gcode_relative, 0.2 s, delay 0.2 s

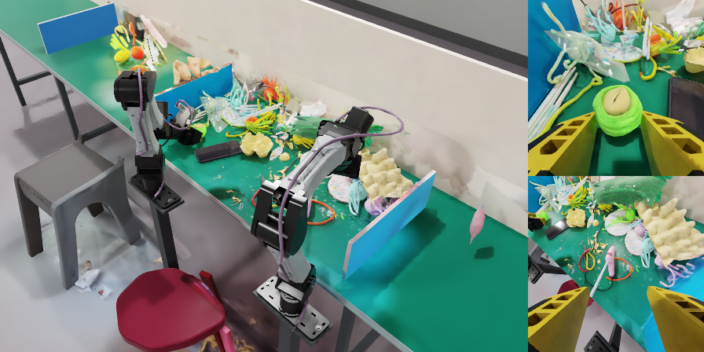R 266 -190 251, 42 47 -78, 61 -78 -14, 74. L 268 439 39, 88 3 -47, 5 -100 2, 51. Camera -522 -747 1031, 53 55 -65, 72 -69 0

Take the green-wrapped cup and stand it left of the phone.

T1 G91 G1 X0.2 Y-5.2 Z2.2 A-0.5 B0.4 C-1.3 S74.1
T2 G91 G1 X0.3 Y0.9 Z-3.6 A0.2 B0.2 C0.0 S44.8
